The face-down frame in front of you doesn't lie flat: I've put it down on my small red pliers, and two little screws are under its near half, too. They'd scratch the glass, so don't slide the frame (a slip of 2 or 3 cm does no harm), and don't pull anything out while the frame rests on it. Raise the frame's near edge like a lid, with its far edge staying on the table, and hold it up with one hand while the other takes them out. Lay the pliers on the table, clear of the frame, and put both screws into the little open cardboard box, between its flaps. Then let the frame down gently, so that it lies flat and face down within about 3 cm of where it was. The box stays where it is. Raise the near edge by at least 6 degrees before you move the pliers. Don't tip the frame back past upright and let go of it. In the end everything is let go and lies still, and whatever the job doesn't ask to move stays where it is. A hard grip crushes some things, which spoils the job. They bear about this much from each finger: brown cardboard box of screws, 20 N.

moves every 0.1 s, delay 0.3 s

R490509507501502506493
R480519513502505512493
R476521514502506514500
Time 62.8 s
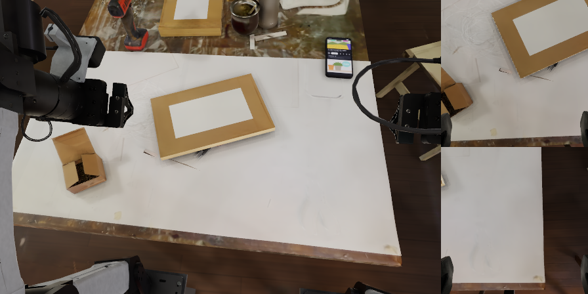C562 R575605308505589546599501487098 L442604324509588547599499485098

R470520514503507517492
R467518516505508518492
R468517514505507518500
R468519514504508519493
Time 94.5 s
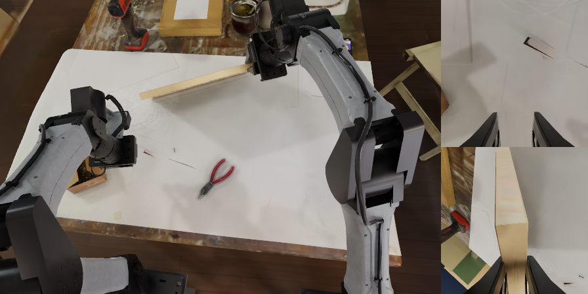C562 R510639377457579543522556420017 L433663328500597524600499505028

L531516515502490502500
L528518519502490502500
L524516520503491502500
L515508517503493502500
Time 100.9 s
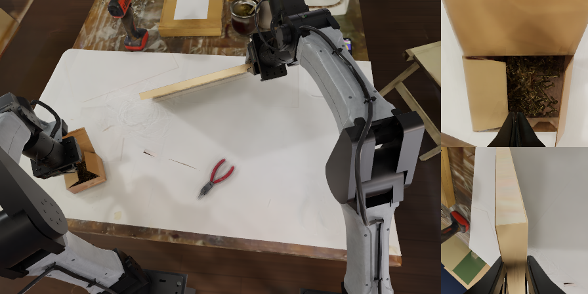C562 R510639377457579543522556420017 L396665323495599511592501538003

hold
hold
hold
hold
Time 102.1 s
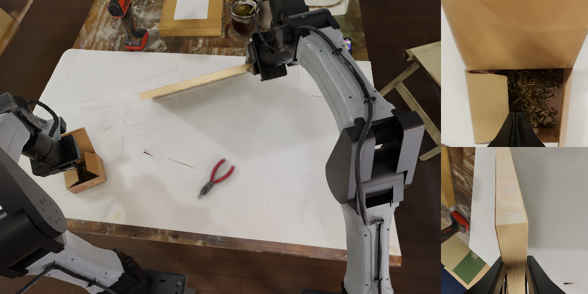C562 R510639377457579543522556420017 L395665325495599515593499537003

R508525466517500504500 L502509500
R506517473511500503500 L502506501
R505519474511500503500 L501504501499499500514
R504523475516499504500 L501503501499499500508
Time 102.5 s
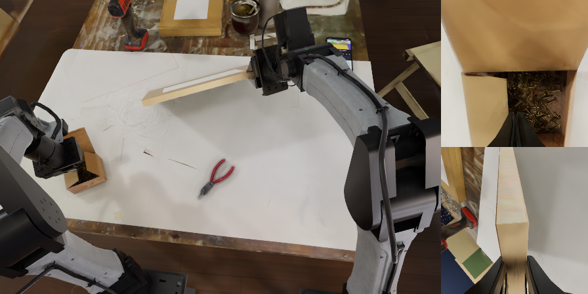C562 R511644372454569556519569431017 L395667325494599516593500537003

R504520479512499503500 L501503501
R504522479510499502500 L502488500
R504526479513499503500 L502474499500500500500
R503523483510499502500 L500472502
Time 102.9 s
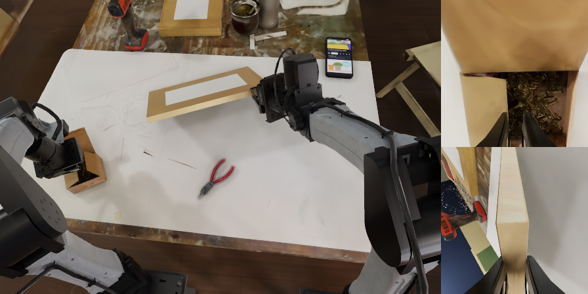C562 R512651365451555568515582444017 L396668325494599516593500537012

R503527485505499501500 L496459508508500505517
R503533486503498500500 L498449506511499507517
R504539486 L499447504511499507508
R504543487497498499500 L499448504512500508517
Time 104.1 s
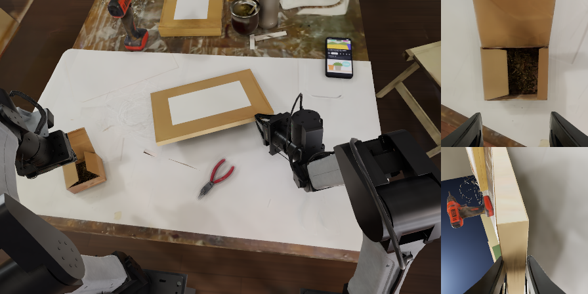C562 R515667356448535578509593464017 L399648320488596524593502537055

R502532490493499498500 L501478500505499503500
R502532490494499498500 L500477501506500503500
R502531490494499498500 L500476502506500504500
R502529490494499498500 L500479502505500503500
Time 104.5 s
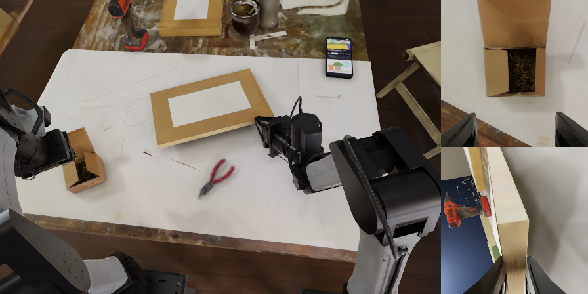C562 R515670356448536578509593464017 L399645319487595527593503537059

R502526490494499498500 L499482503504499503500
R502524491494499498500 L498483504504499503500
R502524491494499498500 L498483504504499503500
R502524491494499498500 L498483504504500503500
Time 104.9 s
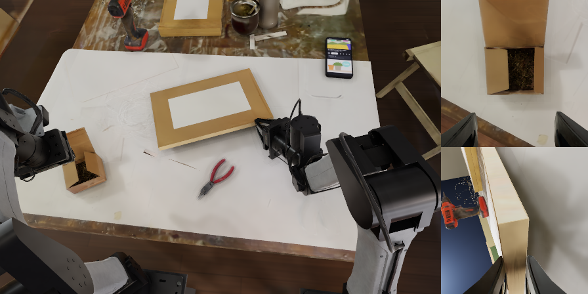C562 R515672356448536578509593463017 L400643319486595529593503537059

R502524491494499498500 L498483504504500503500
R502520491495499499500 L499486503504500502500
R502513493497499499500 L499492501
R502506497 L500497500
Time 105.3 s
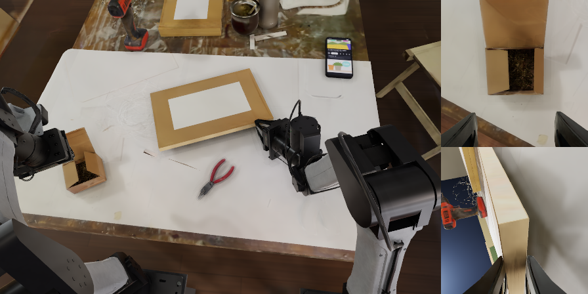C562 R515673355449537577510592462018 L400641319485594530593503537059

R501500501501500499506
R500500500500500500500
R500500500500500500506
hold
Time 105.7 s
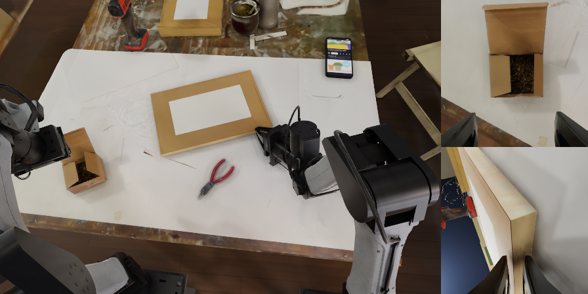C562 R515678353448541575511590458013 L399638319483593532593504537059

R500500500500500500506
hold
R500500500500500500506
hold
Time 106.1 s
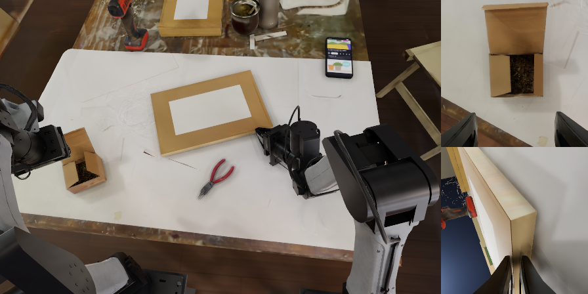C562 R515678353448541575511590458009 L399638319483593532593504537059

R500500500500500500506
hold
hold
R500501500500500500506
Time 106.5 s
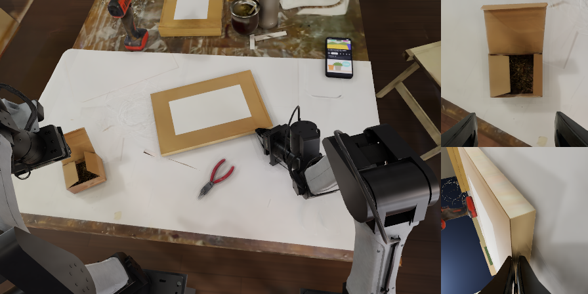C562 R515678353448541575511590458005 L400638319484593532593503537059

hold
hold
R500501500499500500506
hold
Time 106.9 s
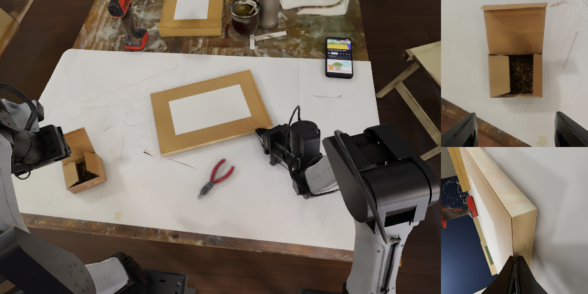C562 R515677353448540575510591459002 L400638320484593532593503537059

R502496490500500500514
R504491481499500500505
R505474476500500500509
R505456478501501500508
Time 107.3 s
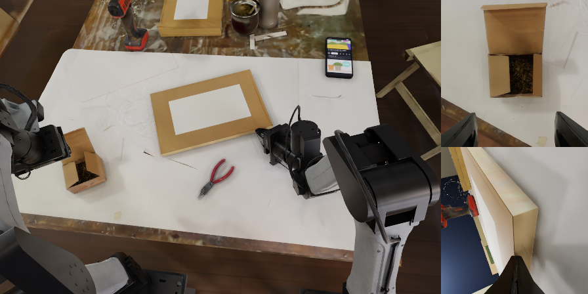C562 R515677353447540575510591459003 L400638320484593532593503537059

R504442488505501501525
R502435497509501501519
R502441499508500501527
R502446498506500501519
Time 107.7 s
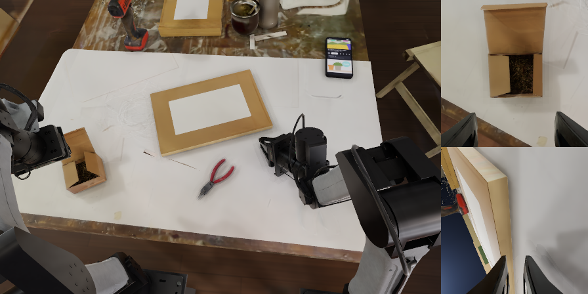C562 R517674344448547572512587452019 L400638319484593532593503537059

R502445499506500501526
R501440501508500501518
R500447507510500501509
R499458510511500502500
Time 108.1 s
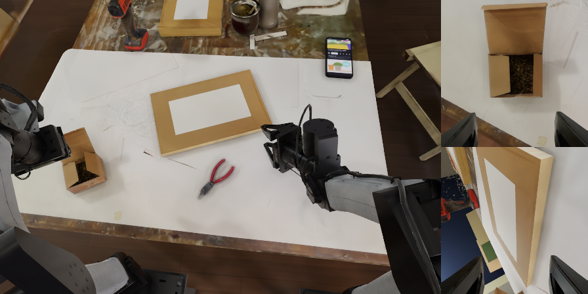C562 R518662340448547571512587451056 L400638319484593532593503537059

R499471509508500501500
R499476507507500501500
R499476507507500501500
R499475508507500501500
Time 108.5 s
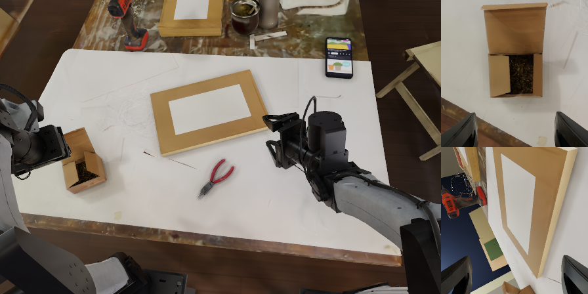C562 R519654339448546572512588453069 L400638319484593532593503537059

R499477507507500501500
R500484505505500501500
R500493502
R500498501
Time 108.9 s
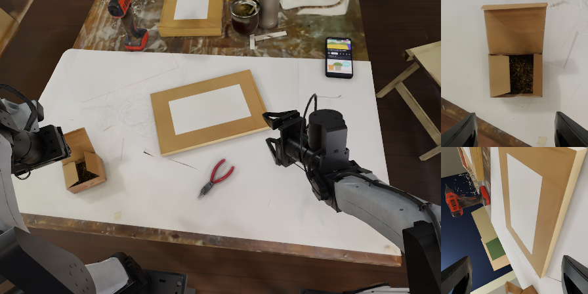C562 R518651340448543574511589456069 L400638319484593532593503537059

hold
hold
hold
hold
hold
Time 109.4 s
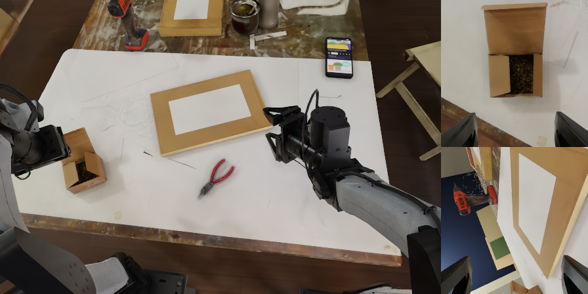C562 R518648341448541575511590458069 L400638319484593532593503537059

hold
hold
hold
hold
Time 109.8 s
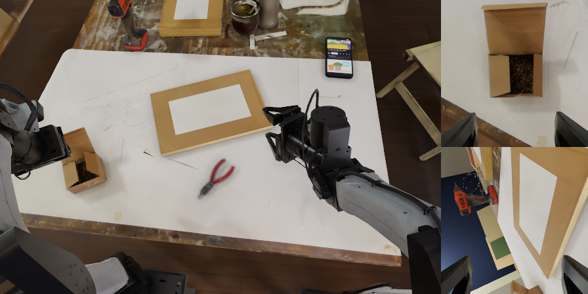C562 R518648341448541575511590458069 L400638319484593532593503537059

hold
hold
hold
hold
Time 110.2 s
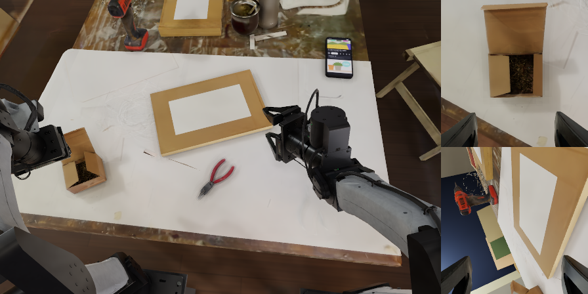C562 R518648341448541575511590458069 L400638319484593532593503537059

hold
hold
hold
hold
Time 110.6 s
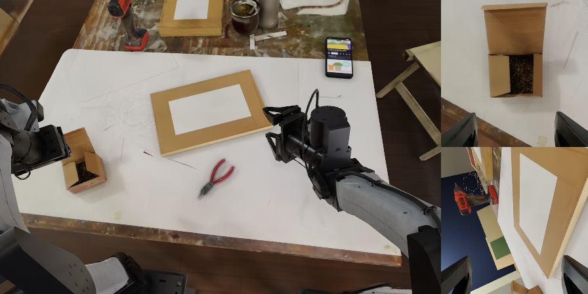C562 R518648341448541575511590458069 L400638319484593532593503537059

done
